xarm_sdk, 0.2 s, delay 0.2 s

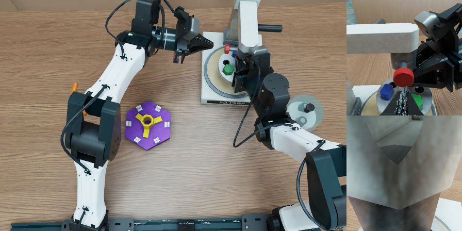R 451 -164 169, 95 23 -20, 23 -97 0, 18. L 460 -65 226, -9 -99 -14, -99 10 -4, 0. Camera 26 45 903, 33 -1 -94, -3 -100 1
right.set_servo_cartesian([451.3, -163.8, 168.7, -178.8, -78.3, 12.2])
right.set_gripper_position(175)
left.set_servo_cartesian([459.5, -64.6, 225.5, -165.5, -81.5, -110.1])
left.set_gripper_position(0)

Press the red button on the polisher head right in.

right.set_servo_cartesian([447.9, -164.7, 152.7, -178.8, -76.0, 12.2])
right.set_gripper_position(444)
left.set_servo_cartesian([448.9, -51.0, 215.1, -172.5, -76.1, -103.3])
left.set_gripper_position(397)
